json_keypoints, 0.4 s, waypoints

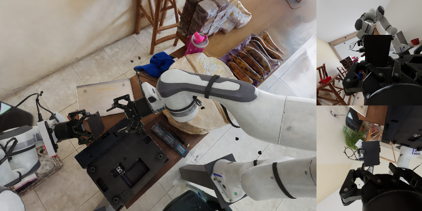R 395 134 310, -6 93 -36, -90 -20 -38, 88. L 417 194 257, -13 -97 21, -87 1 -50, 77. Camera 224 100 914, 28 -25 -93, -32 -93 15
{"right": {"points": [402.0, 22.6, 353.2, 444.2, 145.2, 330.1, 346.3, 123.2, 289.0]}, "left": {"points": [432.5, 310.3, 232.4, 375.0, 194.3, 233.2, 459.5, 193.6, 281.6]}}

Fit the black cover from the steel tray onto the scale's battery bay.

{"right": {"points": [406.9, 38.2, 345.4, 451.5, 160.5, 325.7, 353.9, 141.1, 282.6]}, "left": {"points": [422.4, 297.2, 230.4, 390.4, 180.0, 251.9, 441.9, 184.7, 277.1]}}
